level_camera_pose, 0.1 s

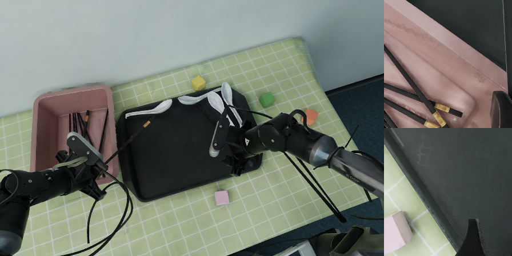R 100 667 208, -32 94 11, 27 -2 96, 49. L -225 629 155, 33 84 42, 74 6 -67, 5. Camera 758, 0 92 39, 100 0 0
R525667302468594511527498596049 L444657289533584542574506433005

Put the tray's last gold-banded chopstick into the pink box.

R531670304471594517548499588050 L436658291524584548587503450000
